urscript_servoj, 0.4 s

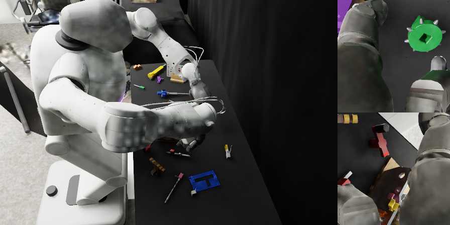R joints 132 -43 -55 92 -60 54 4, 340 -226 230, -78 -7 -62, -61 -11 78, 93, tips -62 -44 199, -62 -158 197, -24 -78 97, -5 -82 91, 16 -87 80. L joints 92 -20 -29 61 -119 -4 14, 537 80 100, 21 16 -96, 59 -80 -1, 66, tips -53 58 200, -53 137 200, -25 77 99, -5 79 94, 14 83 85. Camera 259 -829 1058, 8 68 -73, 99 -12 0
servoj([2.3042, -0.7442, -0.9619, 1.6055, -1.0387, 0.9343, 0.0625]) # right
rq_move(0) # right
set_thumb([-0.062, -0.044, 0.199]) # right
set_index([-0.062, -0.158, 0.197]) # right
set_middle([-0.024, -0.078, 0.097]) # right
set_ring([-0.005, -0.082, 0.091]) # right
set_little([0.016, -0.087, 0.080]) # right
servoj([1.5995, -0.3488, -0.5017, 1.0694, -2.0851, -0.0705, 0.2453]) # left
rq_move(75) # left
set_thumb([-0.053, 0.058, 0.200]) # left
set_index([-0.053, 0.137, 0.200]) # left
set_middle([-0.025, 0.077, 0.099]) # left
set_ring([-0.005, 0.079, 0.094]) # left
set_little([0.014, 0.083, 0.085]) # left

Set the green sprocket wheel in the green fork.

servoj([1.5784, -0.3125, -0.5118, 1.0202, -2.1085, -0.1094, 0.2560]) # left
rq_move(74) # left
